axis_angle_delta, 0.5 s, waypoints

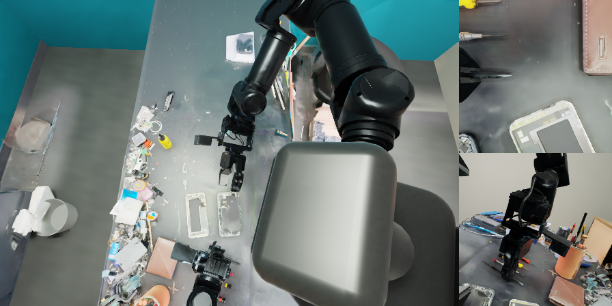R 208 -52 204, -14 96 -26, 40 -18 -90, 106. L 190 155 15, 0 0 -100, 0 -100 0, 6. Camera 178 26 897, 9 -28 -96, -95 -30 0

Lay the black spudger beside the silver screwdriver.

right position: 0.0 0.0 0.0; rotation: -0.56 -0.80 -0.21 0.1; gripper: 10.6
left position: 0.0 0.1 0.4; gripper: 2.5
